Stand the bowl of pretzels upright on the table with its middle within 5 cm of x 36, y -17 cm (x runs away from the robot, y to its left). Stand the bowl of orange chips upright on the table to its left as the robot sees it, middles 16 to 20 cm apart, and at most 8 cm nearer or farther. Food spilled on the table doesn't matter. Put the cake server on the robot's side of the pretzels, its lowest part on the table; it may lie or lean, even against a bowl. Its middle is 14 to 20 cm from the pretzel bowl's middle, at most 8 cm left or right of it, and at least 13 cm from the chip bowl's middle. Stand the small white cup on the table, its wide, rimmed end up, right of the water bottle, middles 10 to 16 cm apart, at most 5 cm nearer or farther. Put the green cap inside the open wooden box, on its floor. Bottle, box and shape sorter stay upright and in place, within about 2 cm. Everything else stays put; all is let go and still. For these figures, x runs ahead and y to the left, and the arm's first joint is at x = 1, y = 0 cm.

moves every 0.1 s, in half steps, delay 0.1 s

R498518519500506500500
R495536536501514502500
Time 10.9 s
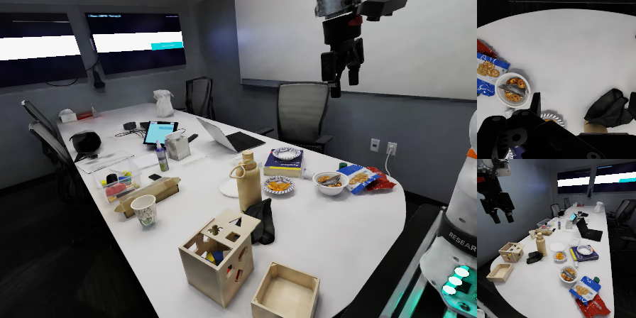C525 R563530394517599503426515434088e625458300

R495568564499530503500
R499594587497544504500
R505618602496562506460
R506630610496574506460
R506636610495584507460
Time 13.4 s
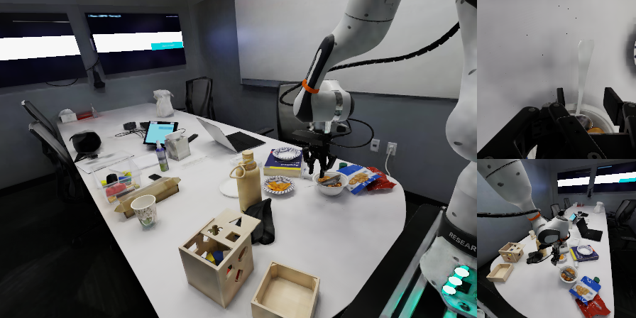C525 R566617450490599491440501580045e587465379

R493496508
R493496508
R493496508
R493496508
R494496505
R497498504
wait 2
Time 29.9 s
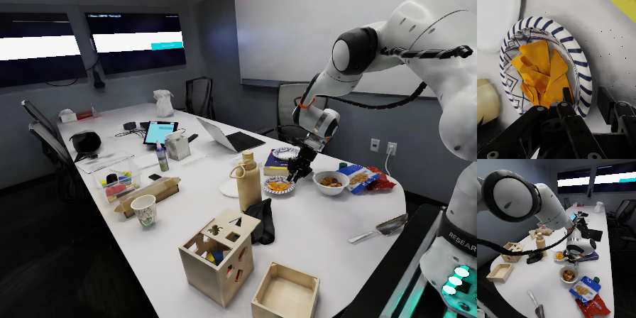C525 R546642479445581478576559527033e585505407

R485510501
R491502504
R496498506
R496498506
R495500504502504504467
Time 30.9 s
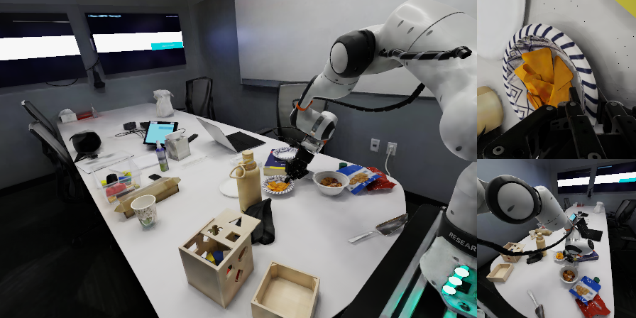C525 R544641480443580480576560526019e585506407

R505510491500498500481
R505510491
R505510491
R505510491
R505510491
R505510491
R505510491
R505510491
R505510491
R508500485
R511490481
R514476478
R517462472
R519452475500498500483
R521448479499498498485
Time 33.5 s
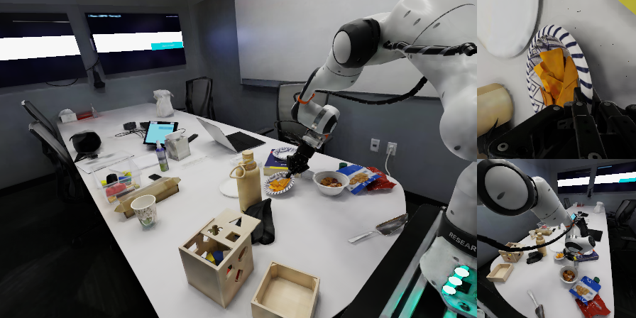C525 R545635480443580481576560526009e585500405

R507484483
R507486483
R507486483
R507486483
R507484486
R507486486
R507486486
R506488488
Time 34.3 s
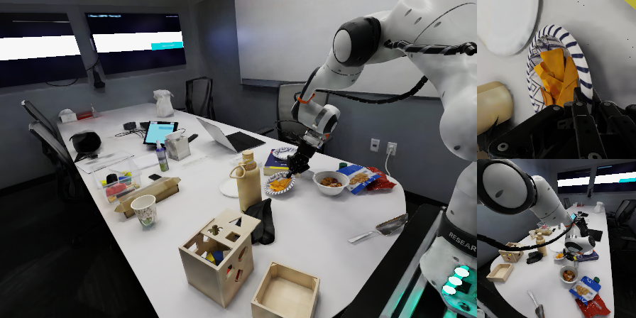C525 R545634480443580481576560526009e585499405

R506490488
R506490488
R506490488
R504490489
R504490489
R504490489
R507470486
R508452480
R519426466496488502491
R529408455496480502491
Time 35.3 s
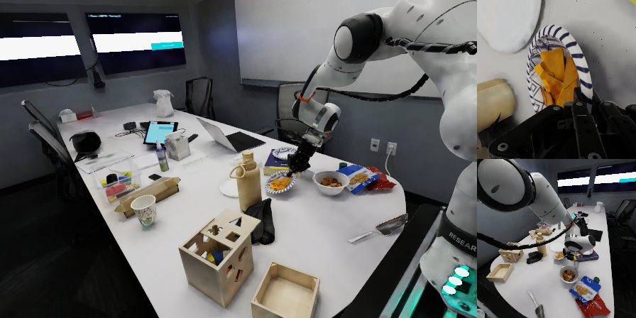C525 R547629478444580479575560527009e586495403

R545414432494468505491
R554426414494460505491
R556450395493452508491
R554468386492448511491
R541482378490444511491
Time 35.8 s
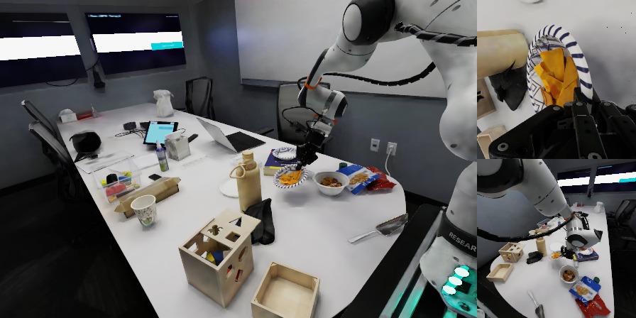C525 R555618464449577462565563542009e588487400

R532490376490442511491
R518496376492438511491
R506498378493436512491
R486504378493436512491
R473508380490436511491
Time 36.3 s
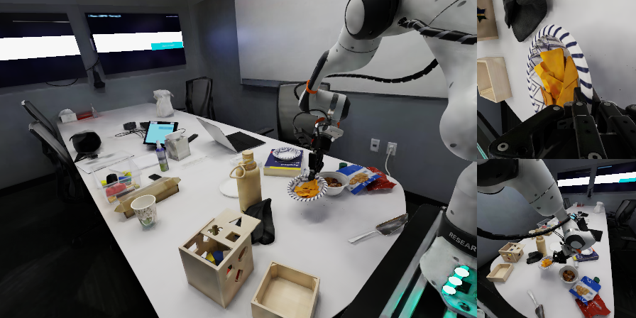C525 R559619441464571440541570558009e587485398

R458514385490436511491
R450520391492438511491
R443530403492442511491
R438538412492446511491
R440548431494456510491
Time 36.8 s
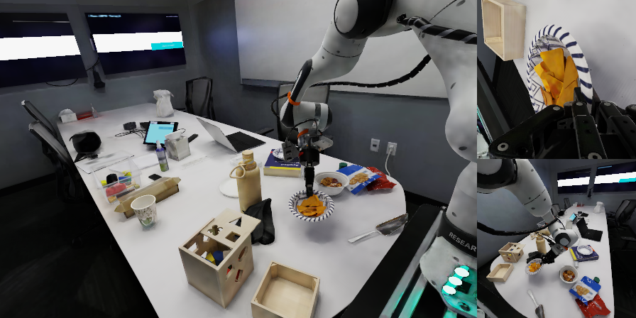C525 R549622420486566426513575564009e579486396

R444556447495462507491
R461562474496474506491
R474568497498482505491
R487564511500490504491
R496560515502494504491
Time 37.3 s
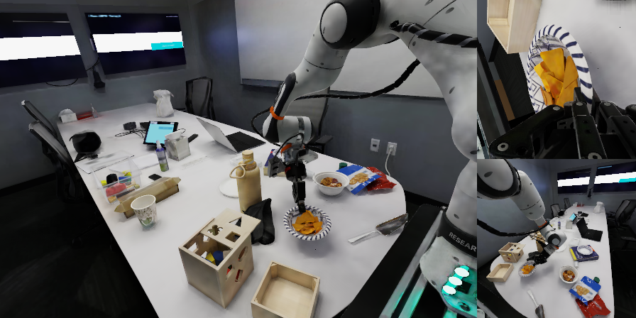C525 R542630410498562422501578562009e572491396

R496556524502496504526
R494552534502498504526
R495548536502498504525
R497546535502498504516
R505538520502498504506
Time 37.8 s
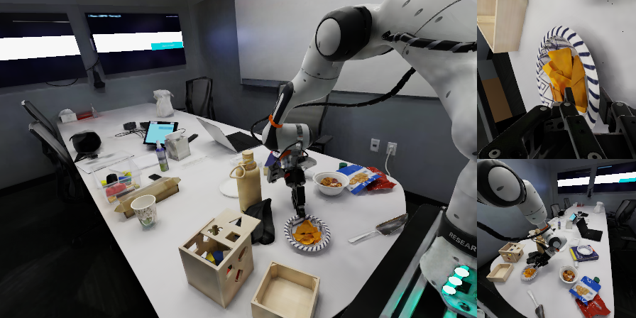C525 R542636412498563422501578563035e571497399

R510530506
R509524505
R505520506
R503518507
R503516507
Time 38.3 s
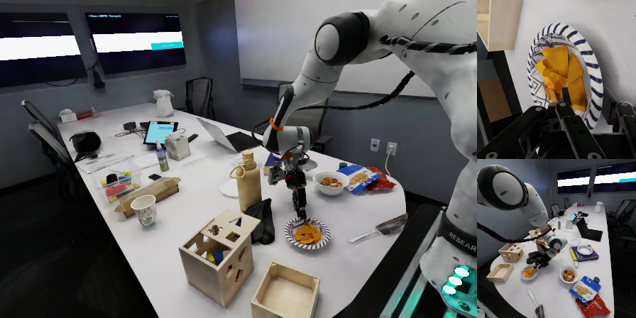C525 R543638412498563422500578563035e571499400

R503514505
R502510504
R500508504
R500506504
R498504505
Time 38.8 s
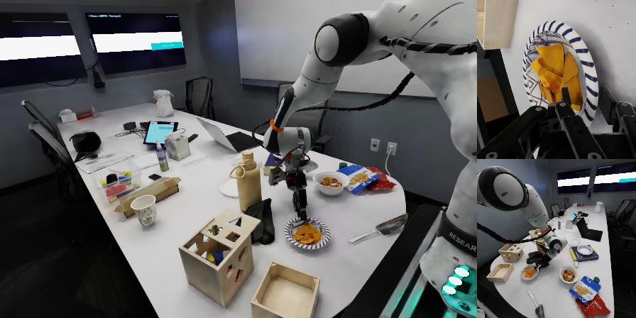C525 R544640412498563422499578563035e571499400

R497504504
R497504504
R497504504
R497504504
R497504504
R497504504
R497504504
R497502504
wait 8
R504494509
R510488522
R511480546500498500500
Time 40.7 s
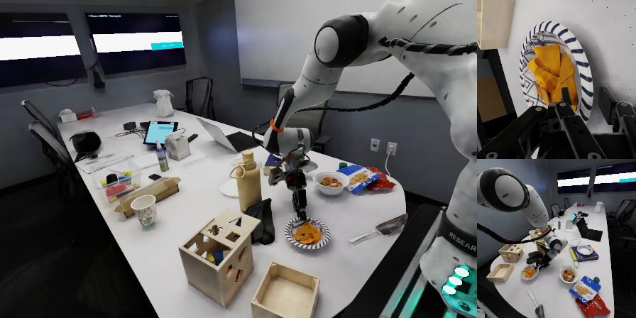C525 R544640414498564423499577564035e571500401

R511472564
R514462589501478502500
R516458608504460503500
R519454622509438505505
R518452626512426506505
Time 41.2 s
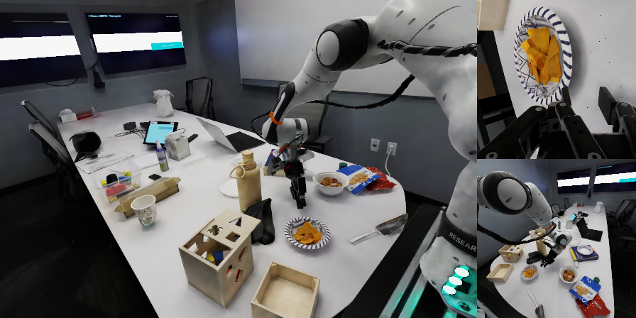C525 R547633431508567426486574566035e572502402

R519454624513418505500
R523456618513414505500
R528458613515412504500
R533456611513412505500
R540456616513414505500
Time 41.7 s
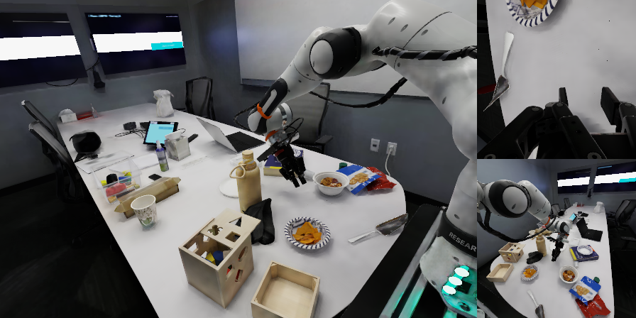C525 R553625454540575448448566555040e568505401

R546458624516414506500
R555474609514426507500
R560488589512436506500
R554506538506458504500
R547518500501476502500
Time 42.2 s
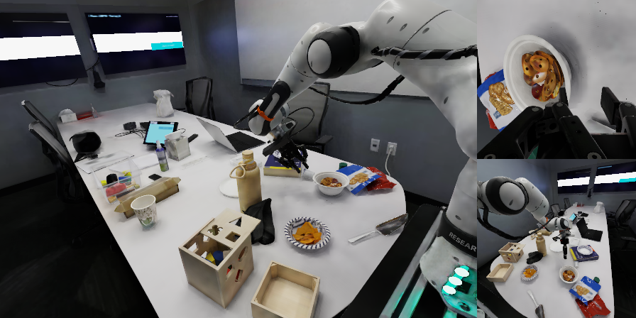C525 R562623476555581477426559532040e566504400

R528512480499488503500
R515498480501492502500
R507486486
R501478488
R501476488
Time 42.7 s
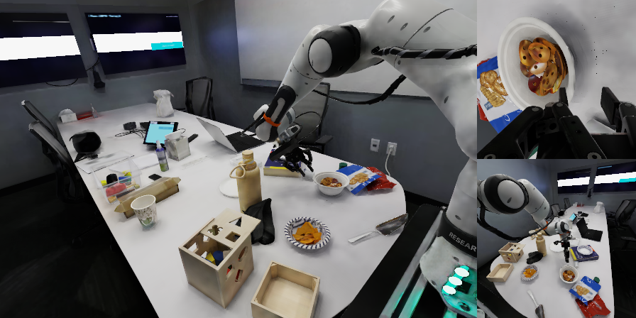C525 R566628475555581479425559529040e567503400

R501478488
R501480488
R501482488
R501484488
R501484488
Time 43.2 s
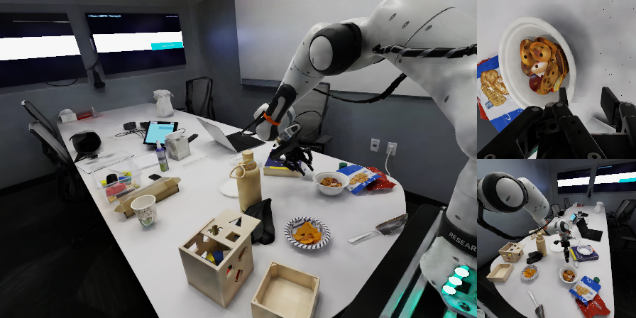C525 R566626475555581480424558529040e567501399

R501488488
R500494491
R502500495
R503502496
hold
